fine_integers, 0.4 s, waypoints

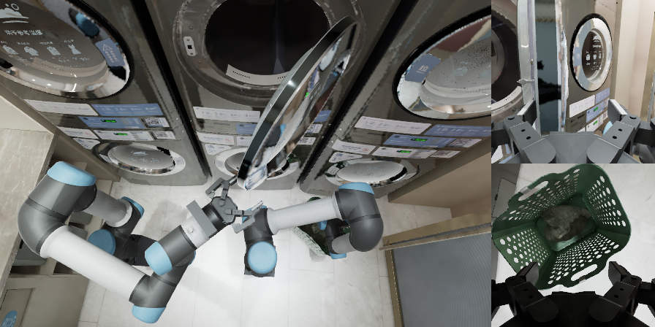R 238 -764 527, 0 0 -100, -95 -32 0, 85. L 143 -258 1478, 67 -74 0, -74 -67 0, 85. Camera -64 -263 2198, 37 3 -93, 8 -100 0
23806,-76445,52747,-25537,18290,20,8495,14333,-25827,147814,17247,-7619,17320,8493

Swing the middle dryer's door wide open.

23850,-76398,52669,-25548,18345,80,8498,12432,-28725,147826,17284,-7579,17356,8500
